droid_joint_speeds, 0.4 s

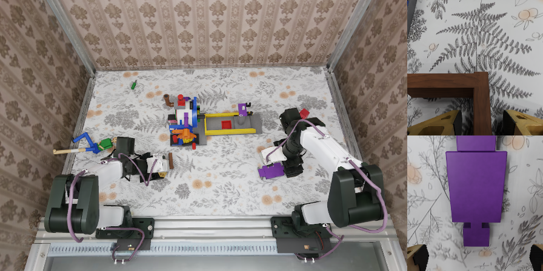R joints 10 79 51 -61 -1 -92, 215 -267 72, 0 1 -100, 98 20 0, 76. L joints -2 76 22 -14 40 77, 219 186 22, 24 -66 -71, -97 -11 -23, 32. Camera -158 1 948, 49 3 -87, 0 -100 -3

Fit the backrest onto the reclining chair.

[0.00, 0.00, 0.00, 0.00, 0.00, 0.00, 0.17, 0.14, -0.11, 0.06, -0.27, 0.05, 0.15, 0.65]
